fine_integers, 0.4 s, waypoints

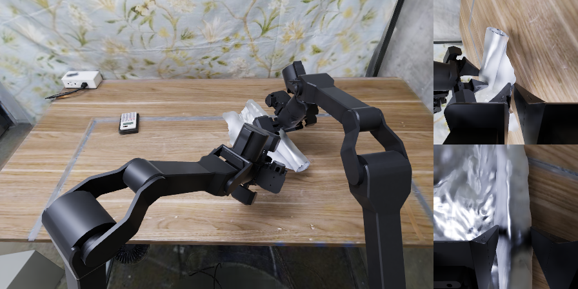R 534 -147 71, 33 21 -92, 39 -92 -7, 37. L 391 -93 92, 60 -50 -63, -52 35 -78, 2. Camera -39 17 635, 68 3 -73, 1 -100 -3
53386,-14710,7131,-28928,-5657,-5586,3739,39101,-9282,9159,-11614,22794,-11270,219

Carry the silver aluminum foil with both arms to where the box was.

53571,-12195,7027,-28821,-6015,-5527,3211,39140,-7222,8945,-11848,22536,-11199,0
